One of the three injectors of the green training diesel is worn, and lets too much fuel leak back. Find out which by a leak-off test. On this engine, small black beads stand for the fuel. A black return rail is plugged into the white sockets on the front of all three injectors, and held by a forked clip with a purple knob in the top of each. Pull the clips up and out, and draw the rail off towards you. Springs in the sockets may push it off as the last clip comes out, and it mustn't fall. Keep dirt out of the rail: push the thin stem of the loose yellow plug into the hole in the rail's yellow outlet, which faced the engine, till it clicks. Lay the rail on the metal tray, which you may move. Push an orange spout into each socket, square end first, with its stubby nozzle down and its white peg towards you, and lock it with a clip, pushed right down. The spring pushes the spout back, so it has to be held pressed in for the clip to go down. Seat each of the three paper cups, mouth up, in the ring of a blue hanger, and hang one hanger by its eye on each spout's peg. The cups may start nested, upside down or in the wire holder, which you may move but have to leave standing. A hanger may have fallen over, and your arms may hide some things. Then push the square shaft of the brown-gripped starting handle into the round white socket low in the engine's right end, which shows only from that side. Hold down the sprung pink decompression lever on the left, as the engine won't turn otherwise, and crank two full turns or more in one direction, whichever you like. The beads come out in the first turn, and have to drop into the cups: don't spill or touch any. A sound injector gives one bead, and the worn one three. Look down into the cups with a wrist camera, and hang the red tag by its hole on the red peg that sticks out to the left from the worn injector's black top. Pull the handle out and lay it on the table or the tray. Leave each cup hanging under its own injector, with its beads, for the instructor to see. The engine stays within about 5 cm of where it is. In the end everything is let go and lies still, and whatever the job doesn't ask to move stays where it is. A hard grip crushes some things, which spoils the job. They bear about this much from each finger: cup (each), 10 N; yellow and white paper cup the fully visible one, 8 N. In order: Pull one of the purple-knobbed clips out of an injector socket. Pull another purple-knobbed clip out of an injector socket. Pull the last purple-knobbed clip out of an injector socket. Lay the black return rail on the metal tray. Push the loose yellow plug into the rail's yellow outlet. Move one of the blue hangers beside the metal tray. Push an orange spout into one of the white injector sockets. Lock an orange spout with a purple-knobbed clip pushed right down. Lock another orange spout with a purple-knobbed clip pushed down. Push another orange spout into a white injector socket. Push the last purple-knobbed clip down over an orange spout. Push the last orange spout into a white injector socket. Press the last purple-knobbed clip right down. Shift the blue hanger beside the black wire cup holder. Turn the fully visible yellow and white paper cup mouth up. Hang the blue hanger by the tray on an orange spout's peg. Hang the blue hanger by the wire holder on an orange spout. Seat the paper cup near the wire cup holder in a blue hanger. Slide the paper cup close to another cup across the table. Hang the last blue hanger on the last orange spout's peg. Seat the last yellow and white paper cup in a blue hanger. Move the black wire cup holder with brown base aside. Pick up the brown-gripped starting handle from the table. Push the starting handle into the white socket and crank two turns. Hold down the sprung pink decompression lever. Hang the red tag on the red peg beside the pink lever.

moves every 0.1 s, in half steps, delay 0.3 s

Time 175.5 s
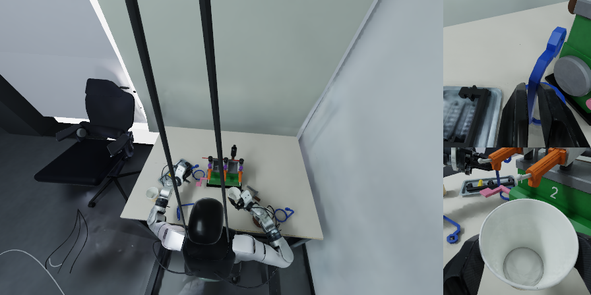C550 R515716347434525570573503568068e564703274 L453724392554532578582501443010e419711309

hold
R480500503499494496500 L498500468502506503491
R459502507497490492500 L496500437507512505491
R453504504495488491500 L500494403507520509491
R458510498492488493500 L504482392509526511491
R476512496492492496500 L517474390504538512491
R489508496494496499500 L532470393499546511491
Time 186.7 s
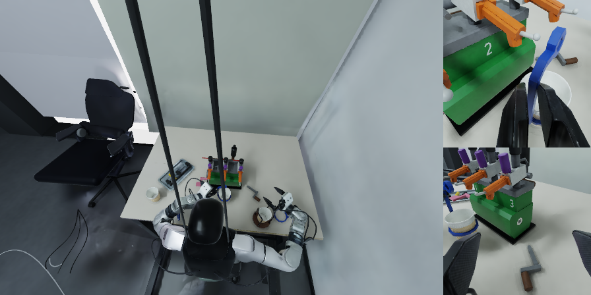C550 R562705343438514577578502562082e566694269 L496715355575533556560498420010e425716310

L498498514
L498500517
L498500517
L499500518
L499500518
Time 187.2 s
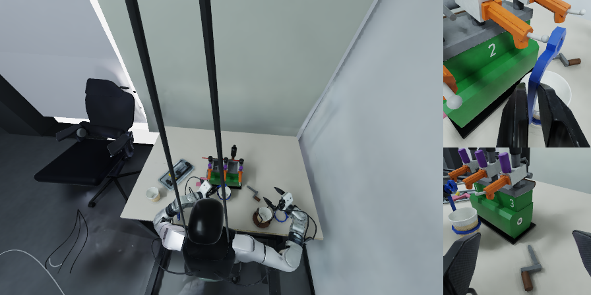C550 R562705343438514577578502562082e566694269 L496715357575534556560498420010e425716311

L498500517
L500500516
L500500516
L499500511
L499498506
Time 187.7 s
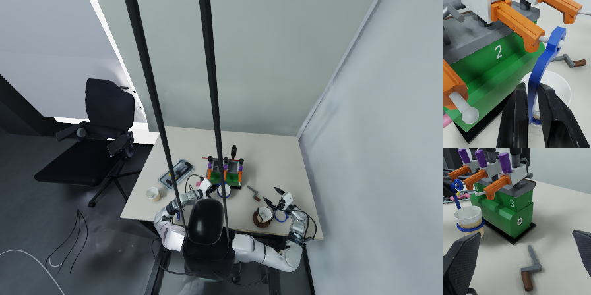C550 R562705343438514577578502562082e566694269 L495716361575534557561498420010e426715312

L500496503
L501496502
L500496503
L500496503
L498496501
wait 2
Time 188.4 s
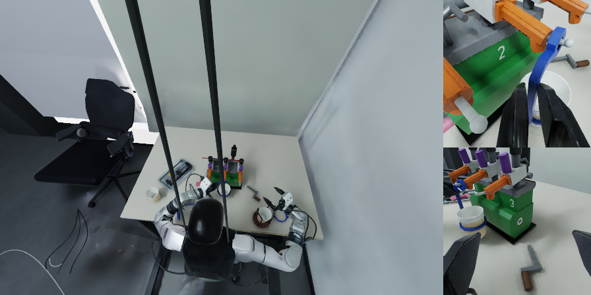C550 R562705343438514577578502562082e566693269 L496716362575534557561498420010e426715313

hold
R527486492498516501495 L500502500
R553470483498532504495 L500506500
R576474470502552506495 L500506500502500499515
R584484464511564504495 L502508499500500500515
R585514453514570502495 L502506499500500500512
R584534449513570497495 L500508497
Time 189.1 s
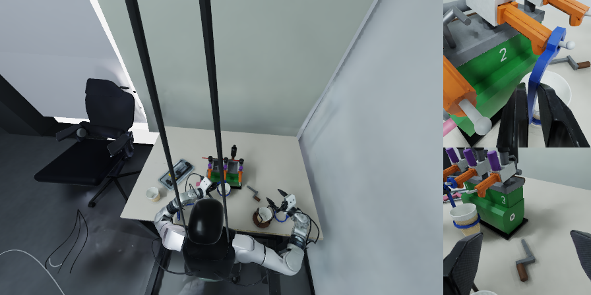C550 R568704341448516584585504552077e565692265 L495716363575533557561499421010e426715312

R579558442512564493495 L483500485
R577574439509560493495 L466494470
R568594438509554495495 L435484463496496498500
R564602436508550497495 L415482460495494494500
R548594444503538498495 L392480473497490487500
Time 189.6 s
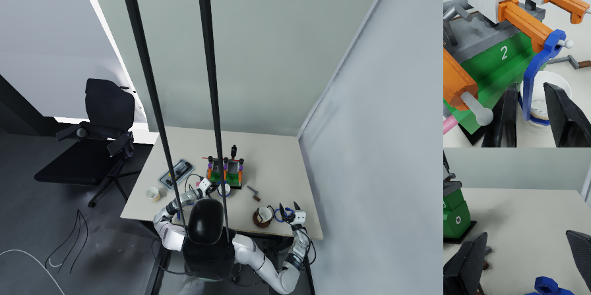C550 R587713329500506600600502500068e556701252 L492716361574533558562500421023e423715308

R532576454500528497495 L382472486501488482500
R514544473499514498495 L372466499504484482540
R505526483497506500495 L362464510505480481540
R498512491496500501495 L356466512505478483540
R495510494497500502495 L350470514503474485526
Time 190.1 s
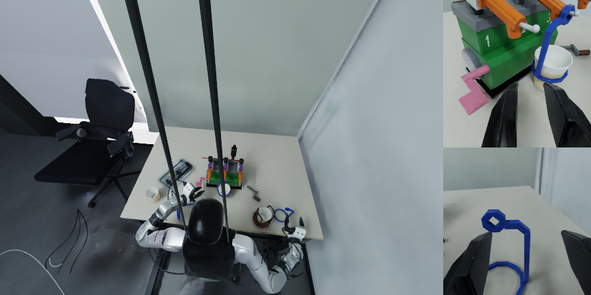C550 R597727320526499596596501474060e549712252 L471717355572532561567491426030e412710292

R496510495497500502495 L347480509503470490514
R496510495497500502495 L344488503502468493500
R496508495497500502495 L346504492501466502500
R498506497498500501495 L345514485499466506500
R499502498500500500495 L351530476499466511500
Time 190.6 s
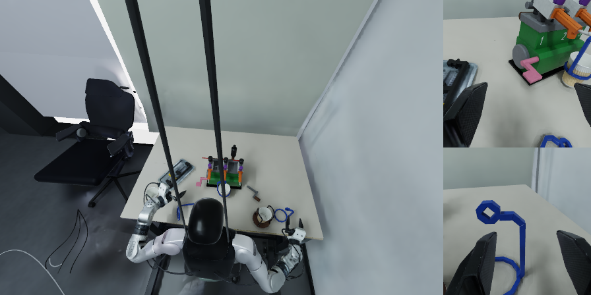C550 R597729319528499596596501472051e549713252 L440712356563524574577483439081e409706277

R500502500500500500495 L354542467498468517500
R500500500500500500495 L365558459496474521500
R500500500500500500495 L372568454494480525500
R500500500500500500495 L401562459493488521500
R500500500500500500495 L429556465492492516500
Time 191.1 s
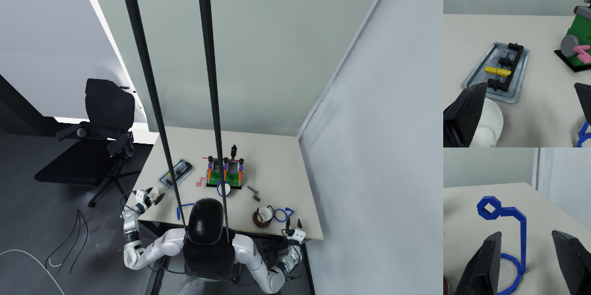C550 R597730318528501596596502472043e548713252 L409718352543527586590488459081e411706271

R500500500500500500495 L463536476492496509500
R500500500500500500495 L482518486494498505500
L494508492
L495504494
L496502495
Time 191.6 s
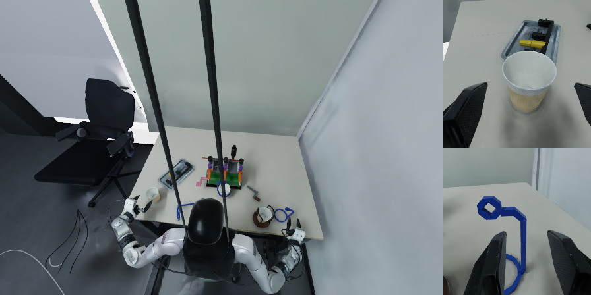C550 R597730319527501596596502473034e548713252 L393728346533533588594499466081e411707273

L496502495
L496502495
L498502497
hold
hold
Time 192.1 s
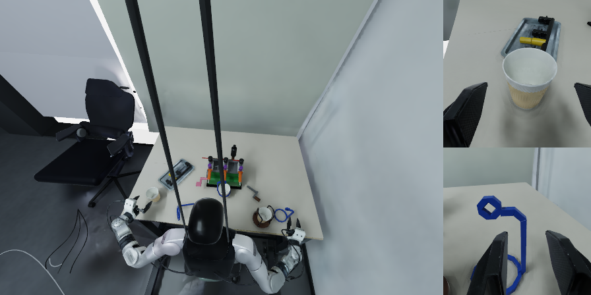C550 R597730319527501596596502473032e548713252 L392728345533535588594499465081e411707273

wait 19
R503504510500502497500 L507508515
R506508521500504497500 L515518532
R508510527499504496500 L519528541
R507512525 L518534539
R507510525 L515532534
R507508525499502498500 L513532533
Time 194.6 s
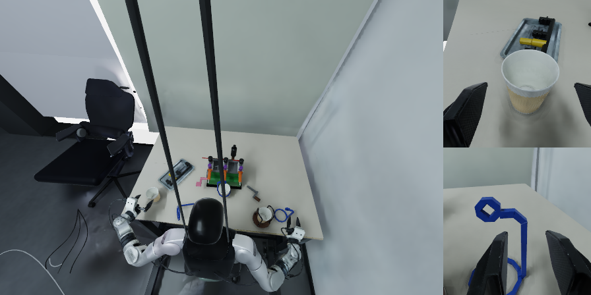C550 R598730321529500596596501471032e549714254 L394730349533534588594498466081e411708275

R509508524 L515532532
R507508522 L516530533
R504504515 L511522520
R502502509 L506514508
R499498506 L504508502
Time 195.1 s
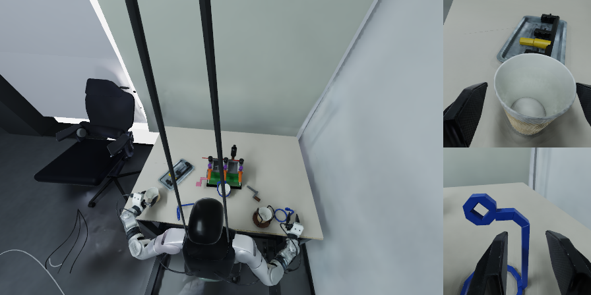C550 R599733326531500595595501469032e550716258 L397735357533534588594498466081e412711281

R501498504 L504504502
R498496504500498497468 L504502502498500501495
R498496504500498497468 L504502502498500501495
R498496504500498497482 L505500503498502501495
R500498503500498500494 L501500502500502500495
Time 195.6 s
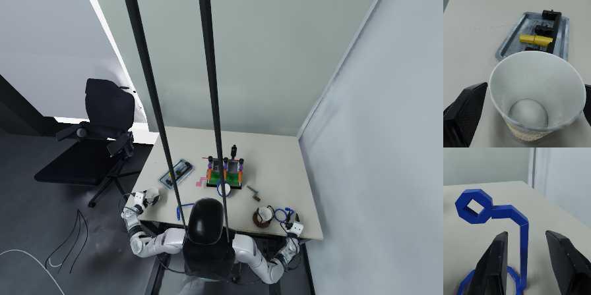C550 R600734327531501595595501469019e550716260 L397737358532536588594498466080e412712283

R500498503500500500494 L501500502500500500495
R500498500500500500494 L499500498500500500495
L500500500500500500495
hold
hold
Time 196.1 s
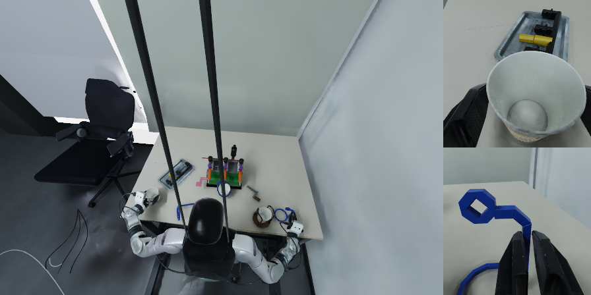C550 R600733327530501595595499470007e551716260 L398737359533536587594498466072e412712283

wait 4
R500482500 L500484500
R500464500 L500470500
R501450502 L501454502
R502446503 L501446504
R501464502 L501462504
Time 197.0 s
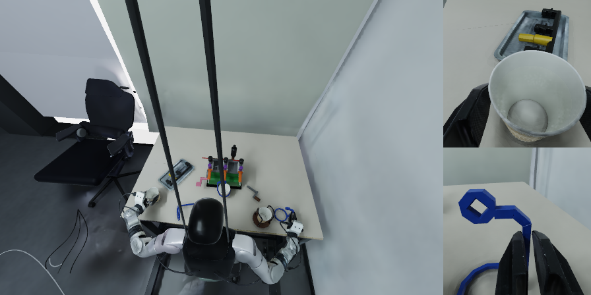C550 R599732327530501595595500470007e551715259 L398737358533537587594498465069e412712282

R503482500 L500480503
R504494499 L498490501
R505496496 L498492501
R503496498 L498492501
R503496498 L498494501
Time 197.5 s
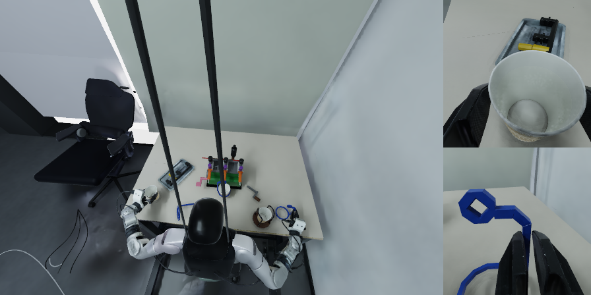C550 R599725328529501596596500471007e552711255 L398731359533537587594498465069e410709281

L500494500
hold
hold
hold
hold
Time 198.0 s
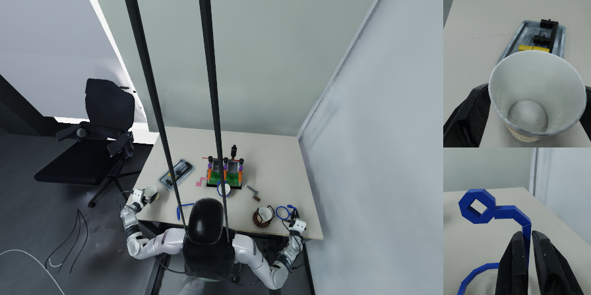C550 R600724327530500595595500470007e552711255 L398730359533536587594498466069e410709281

hold
R498468517515496496494
R493436533528492493494
R479404550535484493494
R464392554532482495494
R432396556522474503494
R413408554513472510494
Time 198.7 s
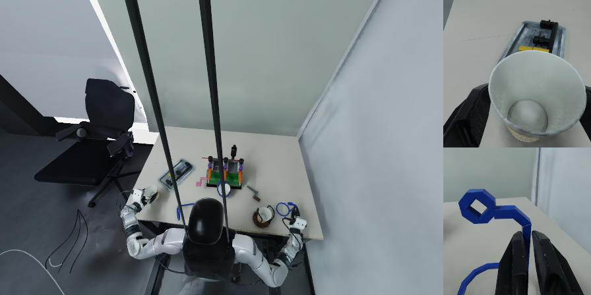C550 R599716332527489596596501473007e553711257 L398730359533536587594498466069e410709281

R391428546501466514494
R379444537494464518494
R369462527488462517494
R364472521487462516494
R360486514487464510494e502492496 L531490501502510499500
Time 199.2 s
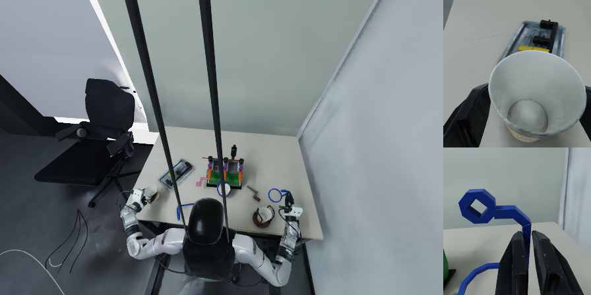C550 R583699342509482598599506492007e556707257 L398730359533536587594498466069e410709280

R358492508489464509494e501500502 L562478502502522499500
R359504502491464505494 L597466500500530497500
R359512502491462502494 L613460497496532495500
R360522501493464498494 L622458493494532492500
R362530500495466494494 L624458489491530492500
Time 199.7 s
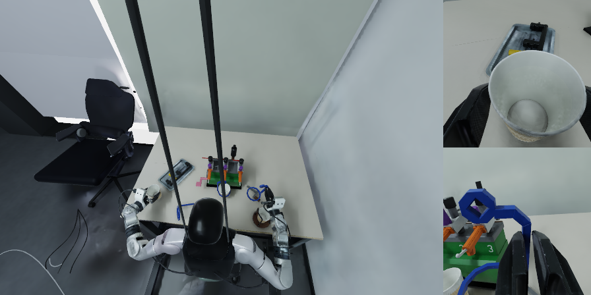C550 R551694346481492598597516520007e558703257 L406727359541536584590498457069e410708279

R366538502494468489494 L623462482490528490500
R366542504496470488494 L622462477491526489500
R371546511494474487494 L620464471491524489500
R373554514493476485494 L622466467491524489500
R377562521490480485494 L621468463493524491500
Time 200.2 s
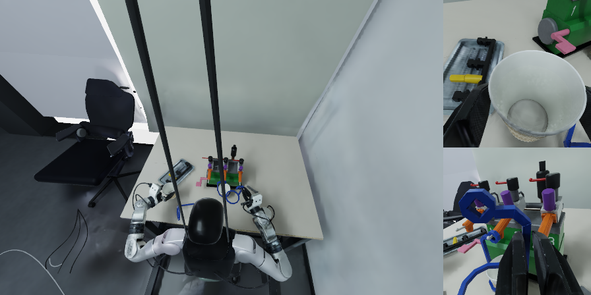C550 R524698347458495591590513542007e559706264 L430719357559538571579491439069e409704278

R377568528487482487494 L620474458494524492500
R404562530487490490494 L618484452496524498500
R426556526487494490494 L619490447497524502500e502506542
R460536514492496493494 L594498454497518505500
R479516506 L570506463495514507500
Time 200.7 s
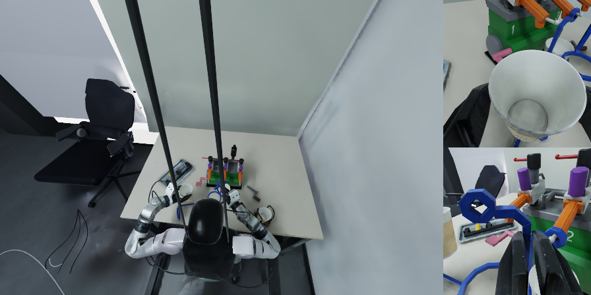C550 R497706352444502583583507556007e556716283 L457711350573536558566485427069e408703282

R491502502 L534510481494506505500
R492496499 L515508493
R492496499 L503506500
R492494499
R493494501
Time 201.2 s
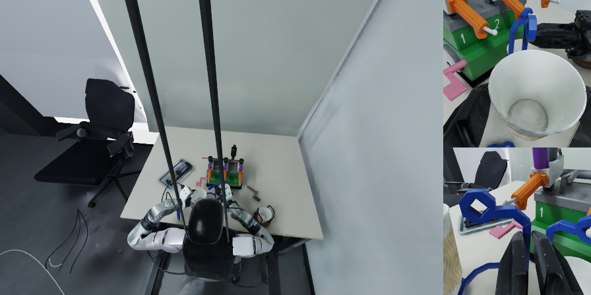C550 R491713354443509582582507556007e551719289 L474710342577540549557487419069e408703289

R496496501
hold
L498500504
hold
hold
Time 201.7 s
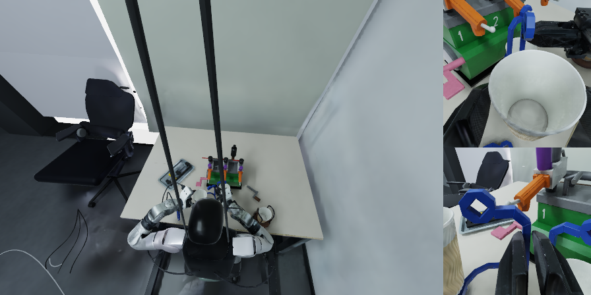C550 R491713354442508581582507558007e551719290 L474710342578541548557487419069e408703289

hold
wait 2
L505504506502500503500
L512508511506500508500
L513512513506500511500
L510514510505500509500
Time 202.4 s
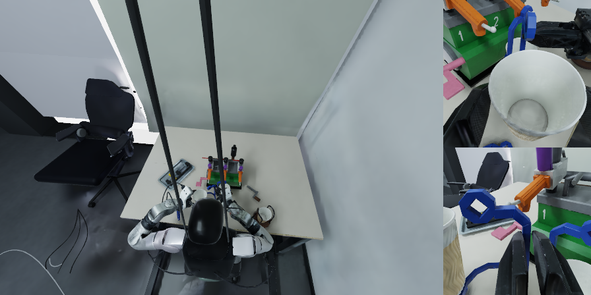C550 R490712354442508581581507558007e551719290 L474710342578540548557486419069e408703290

L519512518
L530508525
L531506524500498497500
L526512517499498496500
L520508512506498488500
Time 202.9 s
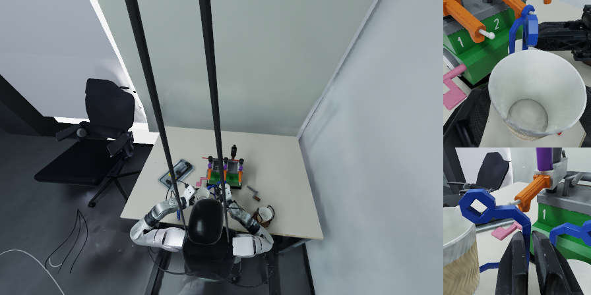C550 R490712354442508581581507558007e551719290 L478711345576541550557493418069e409703295

L516502513512498483500
L508498507512498486500
L504496505509500495500
L501496502
hold
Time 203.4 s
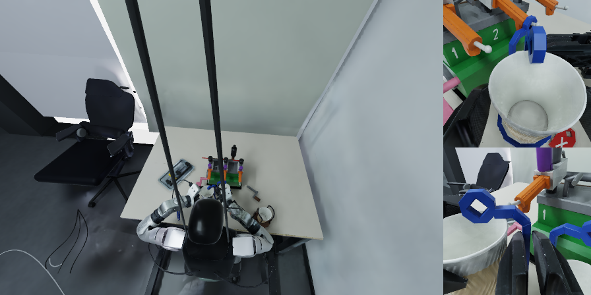C550 R490712354442507581581507558007e551719290 L483712349578534552558490419069e412708299

hold
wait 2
L502500499
L503504498502500496500
L503520498502500493500
L500534497504500492500
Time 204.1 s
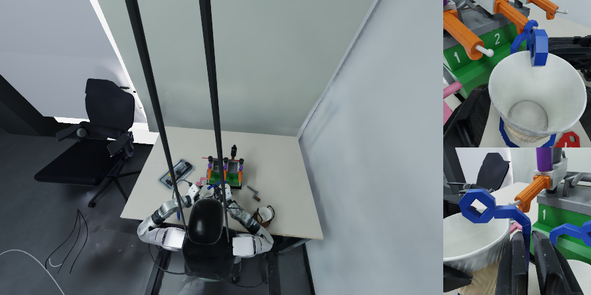C550 R490712354442507581581507558007e551719290 L483712350579532553558492419069e413710298

L500542500500500503500
L502544503494500512500
L507554502488500520500
L506566501481500525500
L503550498485500517500
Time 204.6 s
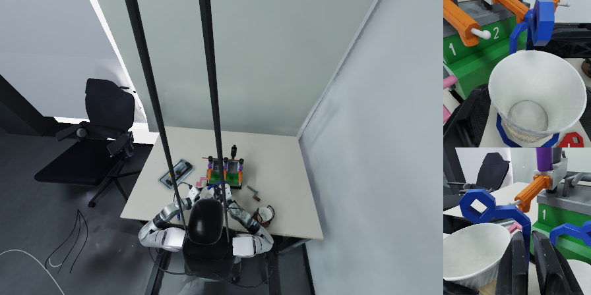C550 R490712354442508581581507558007e551719290 L484717349579529553558492419069e414713294

L500530497489500509500
L499512498496500501513
L499506498498500501513
L499502498498500501508
hold
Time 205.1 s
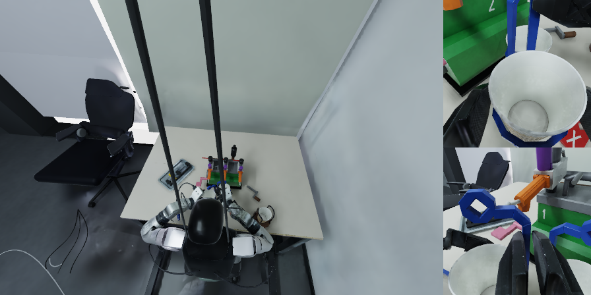C550 R490712354442508581581507558007e551719290 L485726349576542550558492419073e415713298

L500504497
hold
hold
hold
L480488485
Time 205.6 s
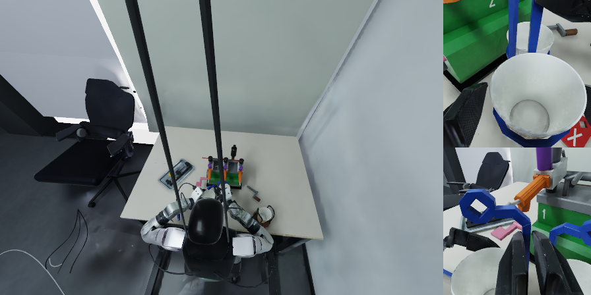C550 R490712354442508581581507558007e551719290 L484726349575543550558492419081e414712296

L459476471
L444462465
L446452467506500495500
L468460482506500495500
L488470497509500495500e489476483
L499482506506500498500e496488501
L500494503
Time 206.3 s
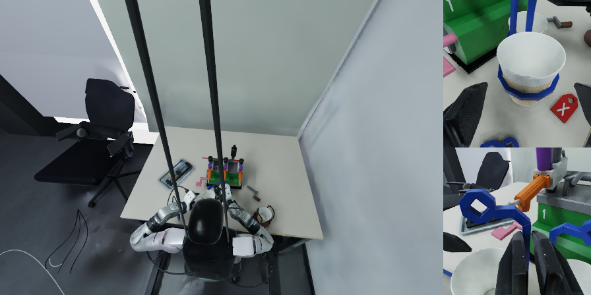C550 R490712354442508581581507558007e551719290 L475723342575545549559490420081e409706288

hold
hold
hold
R525504483503512498494 L472494510506500498500
R551510465508524497494 L448488518512502496500
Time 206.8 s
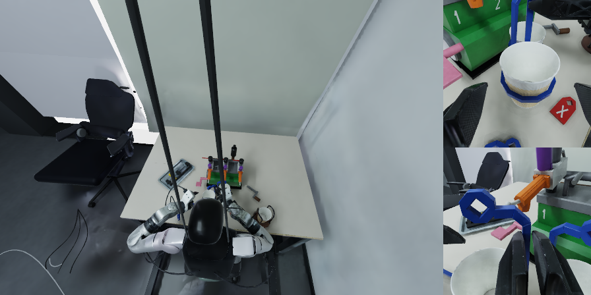C550 R490712354442508581581507558007e551719289 L474720343575542550559492419081e408703286

R582508453513536494494 L416476536519500492500
R594496451522540495494 L402462547525500490500
R604486454526542497494 L389458550523500487500
R607480458527542499494 L385456548522498485500
R614478473526544500494e499460422 L385456545516498485500
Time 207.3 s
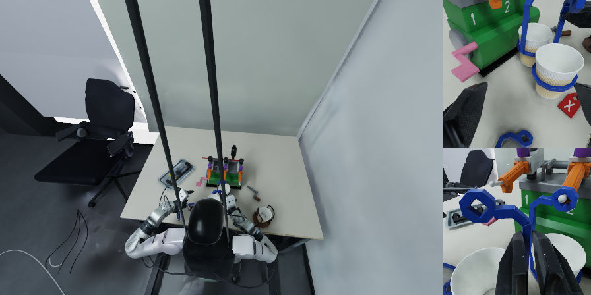C550 R503717347458507590591504542007e553717275 L463718346578535552557493418081e408703281

R621484488521548501494e492472445 L387454544513496484500
R605500524508552501494 L387454541511494488500
R588514553494554502494 L387454538511492488500
R553518557483536501494 L406464526509486493500
R532524546476520499494 L424480517506482495500
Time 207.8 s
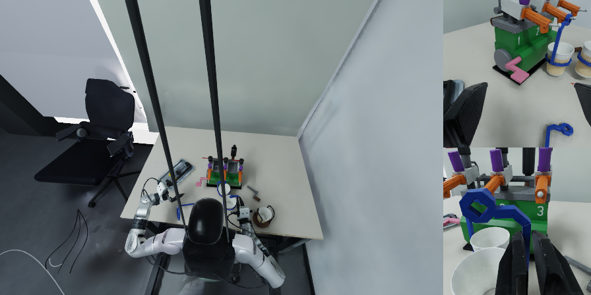C550 R527714342492493599600501508007e554712259 L439709356581519556557496418081e408703283

R516520523482508496494 L458490505503488500500
R507512509490504497494 L480488503504494502500
R506510498493502498494 L494490502
R503506498 L496492501
R502504499 L497494502
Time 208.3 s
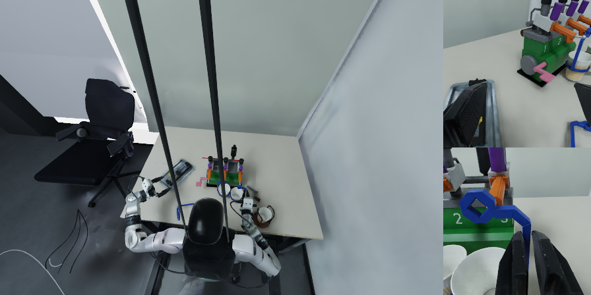C550 R534715352508500600600501492007e553716266 L426705359576515563564497423081e407702287

R502504499 L498494501
R502504499 L498496501
L498496501
hold
hold
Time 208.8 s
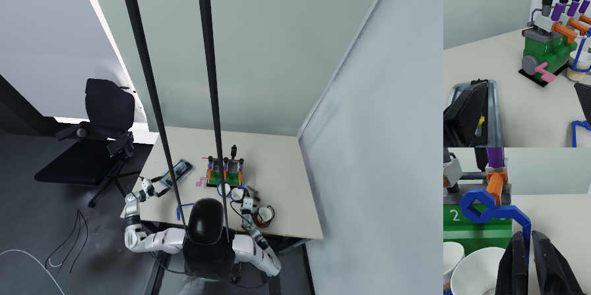C550 R534716352509502600600500491007e553716266 L425704359576515563564498423081e407701287

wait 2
R502500506
R503502510
R503502510
R505504509
R503504508
R503504513
R502504516
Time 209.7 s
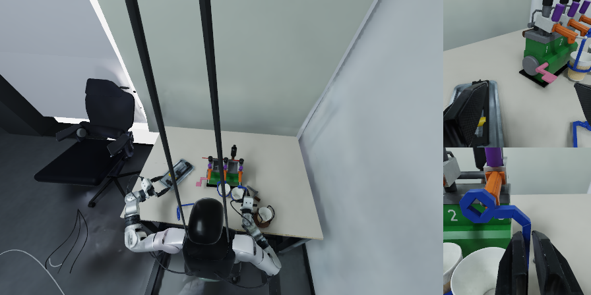C550 R534716352509502600600500491007e554716267 L425704359576515563564498423081e407701287

R501504514
R501508514
R501508517
R501506517
R501506514
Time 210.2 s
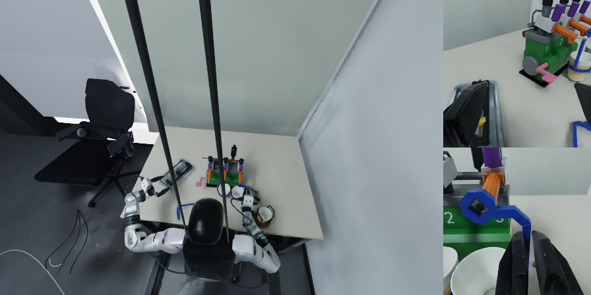C550 R535716355509502600600500491007e553717270 L425704359576515563564498423081e407701287

R501506514
R501506514
R500506510
R499504506
R498502504
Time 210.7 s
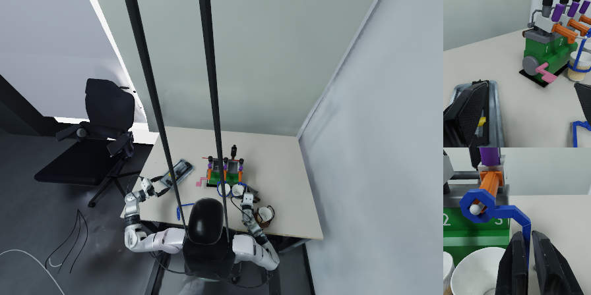C550 R535717358509502600600500491007e553718272 L425704359576515563564498423081e407701287

R498500504
hold
hold
hold
hold
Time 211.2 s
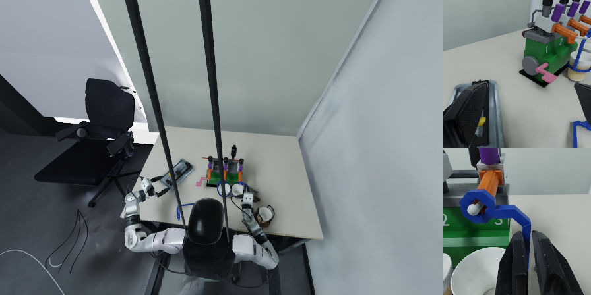C550 R535717359509502600600500491007e553718273 L425704359576515563564498423081e407701287

hold
R499504498502500499508
R498508497
R499506498502500499518
R499502498502500499518
R500500500502500499511
